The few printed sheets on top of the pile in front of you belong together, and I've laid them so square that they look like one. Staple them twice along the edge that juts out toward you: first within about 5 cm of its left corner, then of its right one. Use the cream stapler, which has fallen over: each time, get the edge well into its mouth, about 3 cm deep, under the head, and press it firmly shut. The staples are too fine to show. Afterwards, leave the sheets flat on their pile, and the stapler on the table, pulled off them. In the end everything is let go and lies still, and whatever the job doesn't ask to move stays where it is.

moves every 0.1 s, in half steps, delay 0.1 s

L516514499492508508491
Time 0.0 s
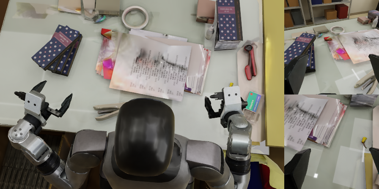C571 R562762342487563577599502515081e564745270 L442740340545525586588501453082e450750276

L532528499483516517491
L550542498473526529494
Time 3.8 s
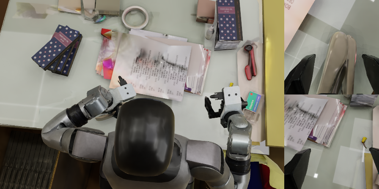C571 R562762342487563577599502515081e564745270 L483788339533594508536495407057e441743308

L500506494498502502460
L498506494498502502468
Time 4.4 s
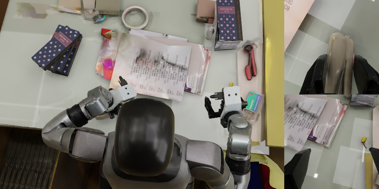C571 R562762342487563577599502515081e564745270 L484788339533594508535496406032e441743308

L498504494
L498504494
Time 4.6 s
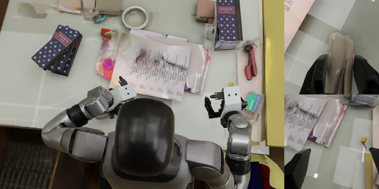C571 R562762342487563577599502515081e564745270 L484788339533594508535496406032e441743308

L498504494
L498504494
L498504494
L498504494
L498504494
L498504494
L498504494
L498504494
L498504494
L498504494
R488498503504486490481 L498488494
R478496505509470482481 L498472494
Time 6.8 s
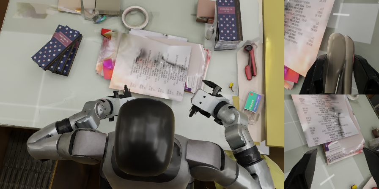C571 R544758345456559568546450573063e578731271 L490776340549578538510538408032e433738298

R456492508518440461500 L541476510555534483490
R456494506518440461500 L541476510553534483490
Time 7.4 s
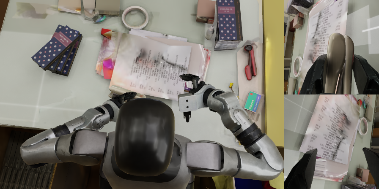C571 R531755348444566550482431570063e582726286 L497773343569550552494576435032e431735294

R464498506516442459500 L536480498551534484490
R464498506516442459500 L536482496549534484490
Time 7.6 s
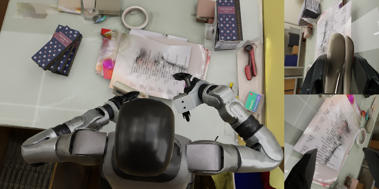C571 R528755348443570544462431561063e582725292 L500772344576539553491585449032e432736295

R462498506516442461500 L534482496549534486490
R464500506518442461500 L532484497549534486490
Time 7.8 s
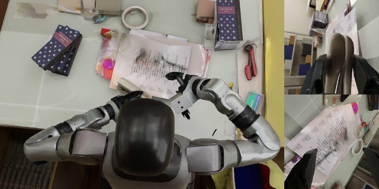C571 R524754349444574537444433549063e581724299 L503770344582528550491593463032e433738297

R464498508518442461500 L530486497549532486490
R466496510518444459500 L528488497547532486490
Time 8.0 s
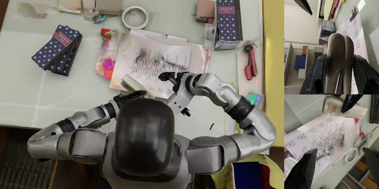C571 R520754349446578531429438534063e579724305 L506769345587517545492597479032e435739299

R467494512518444459500 L522490495538526490490
R467496512518444459500 L516492497528520493490
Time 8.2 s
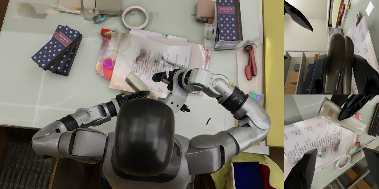C571 R516753349450583526418446516063e575722312 L508768345592508539494600494032e437741302

R467494514520442461500 L508492498514510493490
R467494514520442461500 L506490500506504494490
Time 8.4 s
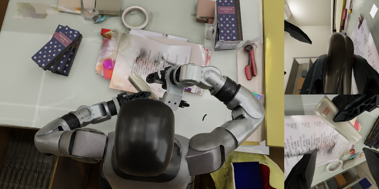C571 R512753350456587522411455497063e571720318 L509768344594505535494600501032e438742303

R469492515520444461500 L504490500
R467490516518444461500 L504490502
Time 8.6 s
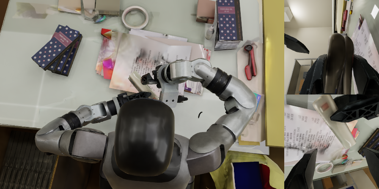C571 R509752350462590520408466478063e565718324 L509768344594504534494600502032e438742304

R467490518520444461500 L504490502
R469488517520446461500 L502490502
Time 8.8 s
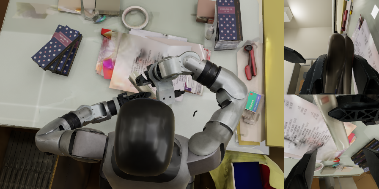C571 R505752351469593519411479460063e559714329 L509768344594504534495600503032e438742304

R477490515517456469500e439450525 L502490502
R485490517513470477500e455458516 L502492502
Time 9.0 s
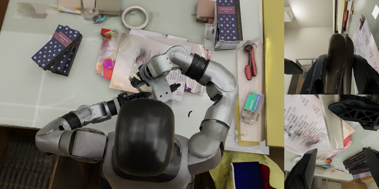C571 R502752352476595519418491444063e553710332 L509768344594503534495600503032e438742304

R493492514508486490500 L502494502
R494492508504494498500 L502496502
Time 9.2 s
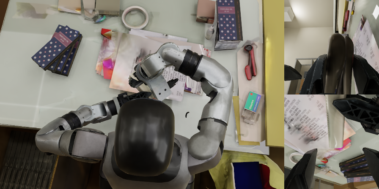C571 R501752352481596520422498437063e549707333 L509768344594503534496600503032e438742304

R496488510
R496486508
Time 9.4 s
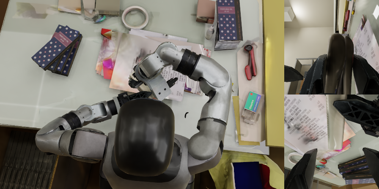C571 R501752352482596519424498436063e548707333 L509767344594503534496600503032e438742304

R496486510
R494486508
